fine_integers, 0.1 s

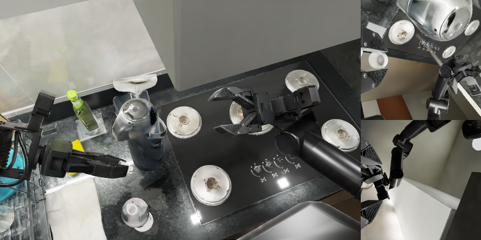R 380 -121 368, 1 90 44, 93 -18 33, 60. L 367 114 287, -34 -81 -47, -72 -11 69, 28. Camera 143 56 861, 44 -17 -88, -37 -93 0
38039,-12146,36792,-7328,-10626,-17274,6046,36704,11442,28661,17847,-10474,1707,2792

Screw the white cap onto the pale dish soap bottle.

37539,-13115,40097,-5996,-10546,-17584,6037,36809,8355,32710,16677,-9278,1930,0
